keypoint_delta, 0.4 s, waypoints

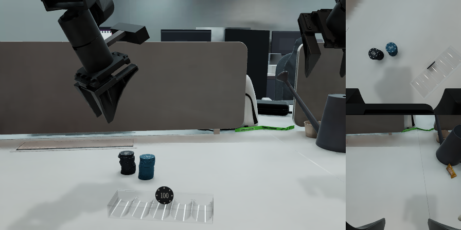R 319 54 706, -6 66 75, 100 0 7, 74. L -140 133 657, 32 85 42, 65 12 -75, 42. Camera 328, 0 20 98, 100 0 0

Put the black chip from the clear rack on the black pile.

L575561551475512417545524419
